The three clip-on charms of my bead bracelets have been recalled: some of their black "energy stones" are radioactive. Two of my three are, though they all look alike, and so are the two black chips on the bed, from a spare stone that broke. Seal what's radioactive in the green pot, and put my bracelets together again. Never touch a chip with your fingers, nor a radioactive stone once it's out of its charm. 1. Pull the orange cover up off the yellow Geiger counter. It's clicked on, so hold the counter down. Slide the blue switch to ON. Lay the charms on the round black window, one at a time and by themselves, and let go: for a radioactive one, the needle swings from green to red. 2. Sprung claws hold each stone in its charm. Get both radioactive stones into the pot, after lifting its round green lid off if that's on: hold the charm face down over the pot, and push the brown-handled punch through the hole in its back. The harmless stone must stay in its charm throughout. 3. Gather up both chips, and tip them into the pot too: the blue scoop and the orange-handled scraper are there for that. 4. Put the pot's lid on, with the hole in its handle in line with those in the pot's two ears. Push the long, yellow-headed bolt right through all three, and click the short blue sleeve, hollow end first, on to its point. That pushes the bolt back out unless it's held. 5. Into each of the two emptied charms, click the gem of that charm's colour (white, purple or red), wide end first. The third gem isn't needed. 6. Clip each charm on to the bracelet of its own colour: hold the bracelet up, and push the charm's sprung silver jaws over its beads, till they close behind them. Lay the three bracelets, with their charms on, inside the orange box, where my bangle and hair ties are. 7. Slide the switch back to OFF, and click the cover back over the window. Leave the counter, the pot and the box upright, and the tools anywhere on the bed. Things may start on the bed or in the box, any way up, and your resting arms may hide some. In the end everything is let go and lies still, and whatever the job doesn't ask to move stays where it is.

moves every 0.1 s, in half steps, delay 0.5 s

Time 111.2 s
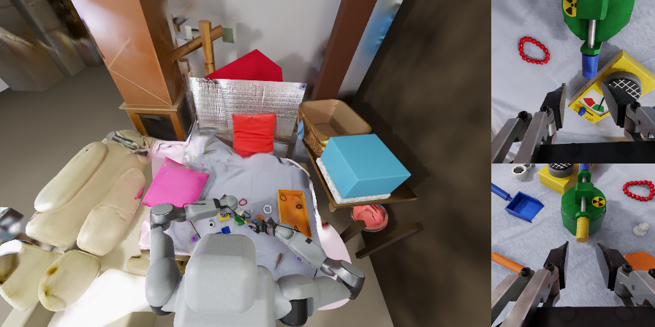C550 R520811378445574539555497583033e618730283 L480811406503591541451537421048e400722339

R608530501489464468500 L436512483507454455500e473564356
R584540497491472476500 L436516480507454452500
R560542499493482482500 L433518483507454452500
R531526497495492491500 L431520483507454455500
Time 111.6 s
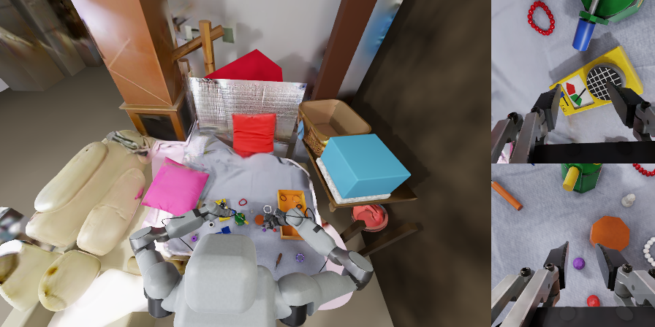C550 R543811376457589517526494596033e621719290 L469812404519584551493553415052e383738314

R506508498 L432520484507454455500
L435522482507456455500
L431526483507456455500
L429528484507454455500
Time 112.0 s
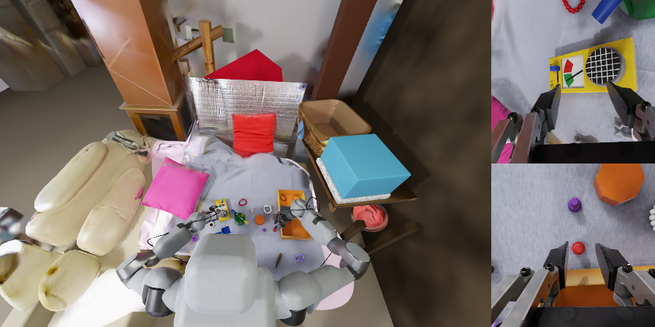C550 R560818375472596504505498600033e620717296 L458814402528572564538553424052e379749287

L429530484507454455500
L432532484507454455500
L429534484507454455500
L442534486505464462500
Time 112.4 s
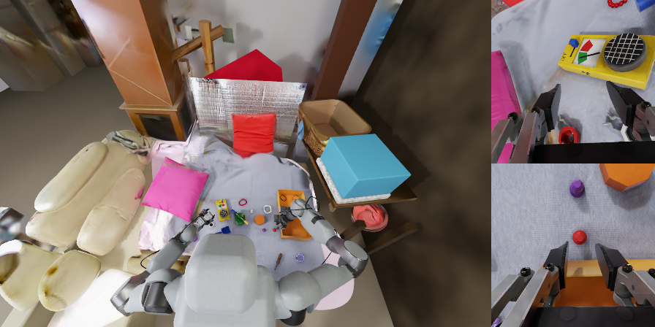C550 R562819375473596503504498600033e619717298 L446815401528557577574538445052e383755265

L450534487502470472500
L471520493501484486500
L492512494499496496500
L499504498
